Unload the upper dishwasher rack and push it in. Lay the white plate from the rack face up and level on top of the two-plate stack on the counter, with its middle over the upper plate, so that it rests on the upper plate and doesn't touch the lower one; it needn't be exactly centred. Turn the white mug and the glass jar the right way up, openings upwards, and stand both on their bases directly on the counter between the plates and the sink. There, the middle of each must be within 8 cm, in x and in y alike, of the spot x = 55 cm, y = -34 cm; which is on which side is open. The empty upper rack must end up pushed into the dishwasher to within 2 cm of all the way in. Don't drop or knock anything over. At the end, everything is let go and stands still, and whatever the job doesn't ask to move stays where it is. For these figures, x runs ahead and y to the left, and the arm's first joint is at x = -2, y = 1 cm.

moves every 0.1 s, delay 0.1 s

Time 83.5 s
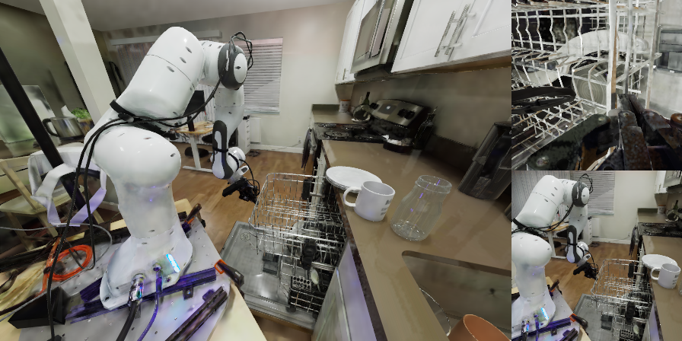C527 R505641427561578484425563523000e468484387

R587490473
R587491473
R587491475498499498500
R588492476498499498500
R588493477498499498500
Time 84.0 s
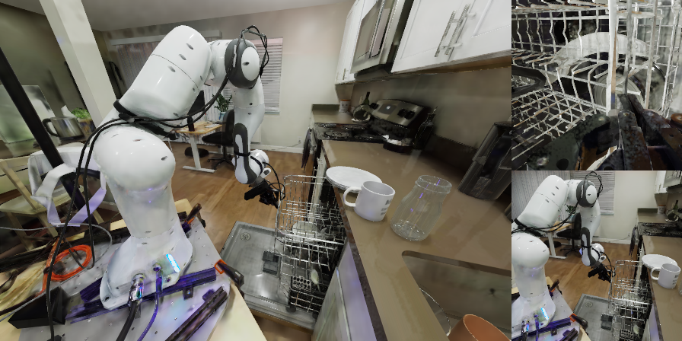C527 R533640418560578484425562523000e478485380

R589494477
R589494478
R590494478
R588495478
R587495479
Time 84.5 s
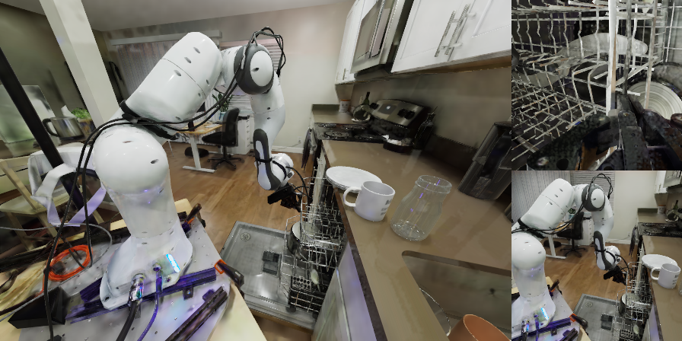C527 R560640410560578484425562522000e488490375

R573495483
R560495486
R546495490
R536496494
R528496496
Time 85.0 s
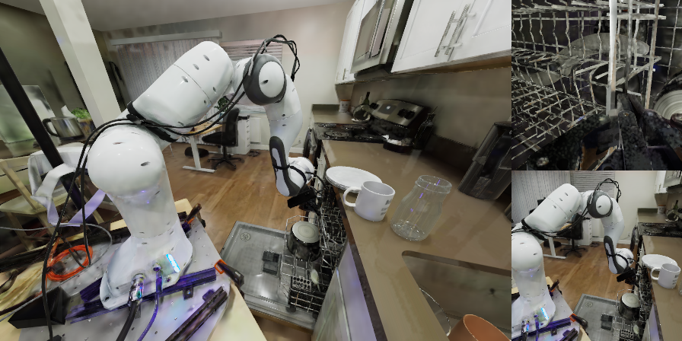C527 R581640404562577484426564521000e495496370

R525496497
R520496497
R516496497
R514496497
R512496497
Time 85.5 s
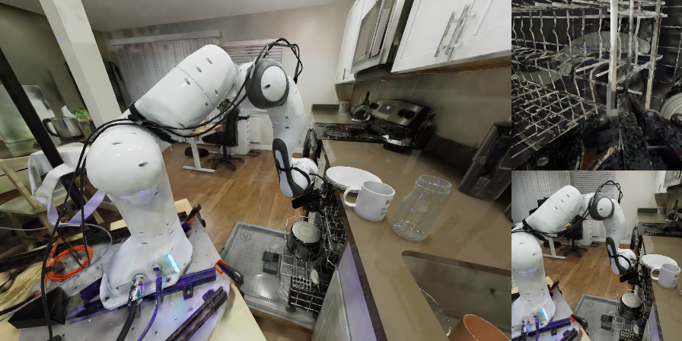C527 R585640404562577484426564521000e497498369

R511496497
R511495497
R511495497
R511495497
R511495497
R511495497
R511495497
R509496497
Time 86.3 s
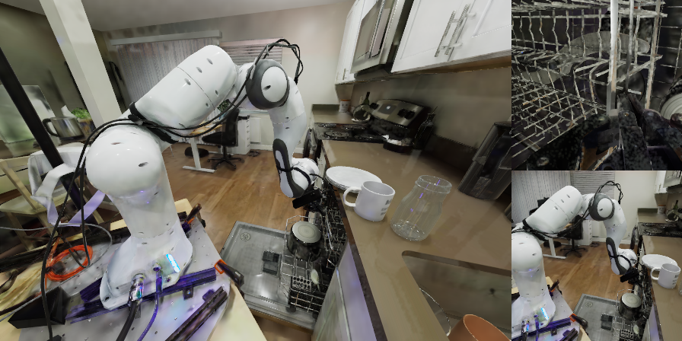C527 R586640404561577484425563521000e497499369

R509495497
R509495497
R493490502499501498514
R477485506499501498508
R464474509499501498540
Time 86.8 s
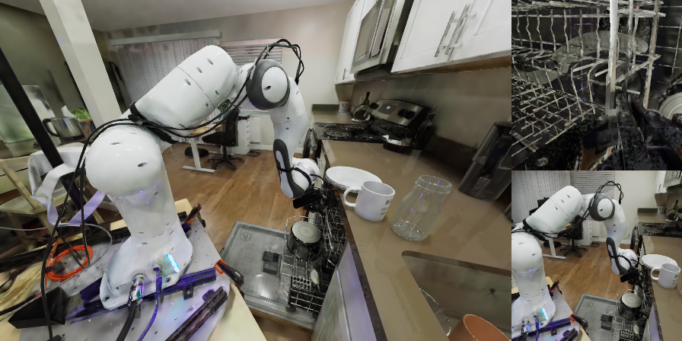C527 R585641404560578484424562520006e497498369

R454461510499501498540
R444456508499502498540
R440455504499503498540
R436458500499503499540
R435462497498503500540
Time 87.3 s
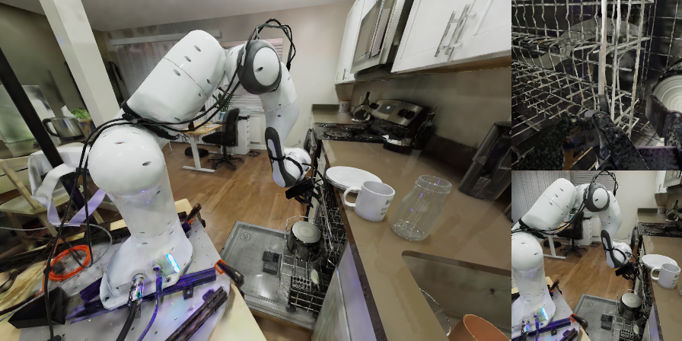C527 R576629411562577486425564520042e491489370

R448473493498503500537
R460484489498503500528
R471493487498503500520
R477499486498503500511
R479501488498503500500
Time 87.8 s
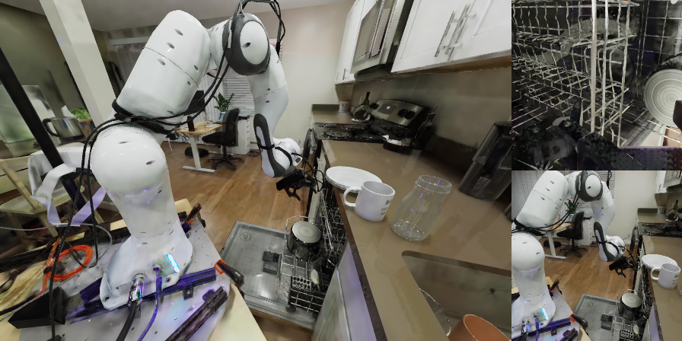C527 R567621413562577486425564520082e484480368

R480501490498503500500
R481501490499503500500
R481500491
R481500491
R481500491
R481500491
R481500491
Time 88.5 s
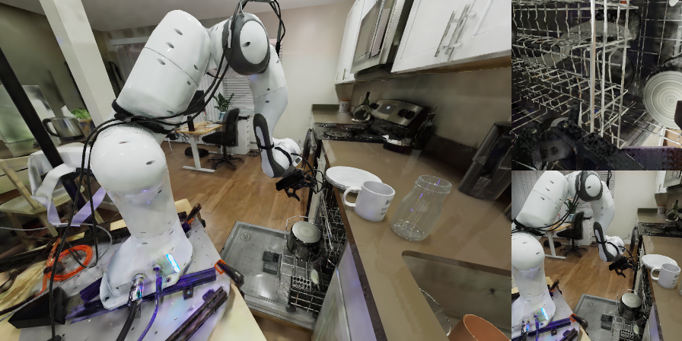C527 R566621412562577485425563520083e484479368

R482500492
R486499495
R492499498
R496499499
R498500499
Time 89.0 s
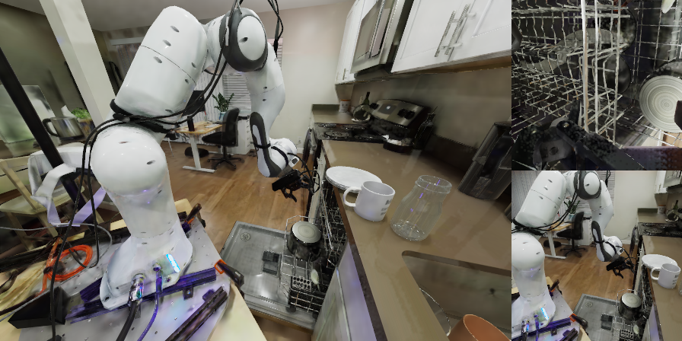C527 R562621410561577484426563521083e482478368

hold
hold
hold
hold
hold
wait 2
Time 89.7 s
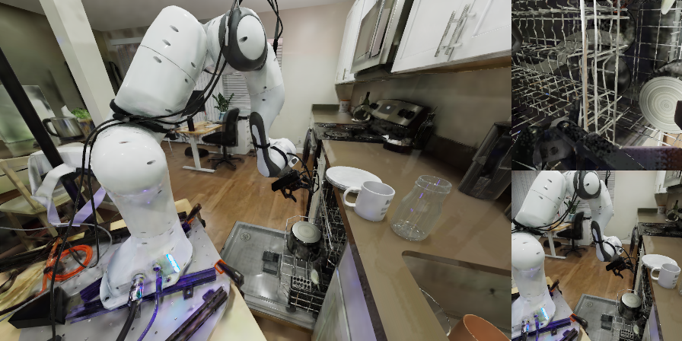C527 R562621410561577483426564521083e482477368

hold
hold
hold
hold
hold
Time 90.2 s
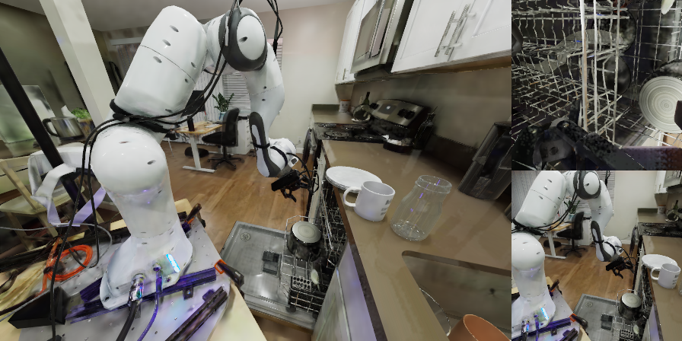C527 R561621410561577483426564521083e482477368

hold
hold
hold
hold
hold
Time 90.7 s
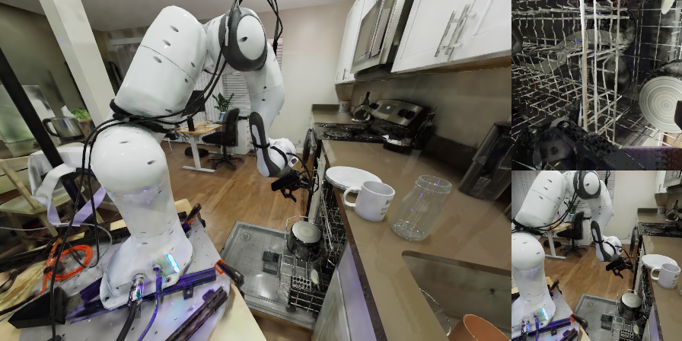C527 R561621410561577483426564521083e482477368

done
